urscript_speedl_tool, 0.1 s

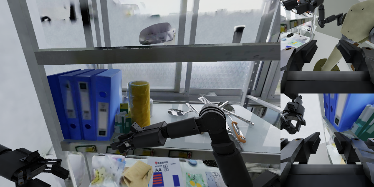R -94 333 390, -81 47 34, 42 5 91, 36. L -263 366 263, 94 19 -27, -19 -36 -91, 54. Base. Camera 403, -1 32 95, 100 2 0

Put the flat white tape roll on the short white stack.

speedl(in_tool([0.000, 0.000, 0.000, 0.00, 0.00, 0.00]), a=5) # right
rq_move(141) # right
speedl(in_tool([0.000, 0.000, 0.000, 0.00, 0.00, 0.00]), a=5) # left
rq_move(74) # left
set_base([0.040, 0.028, 0.02])
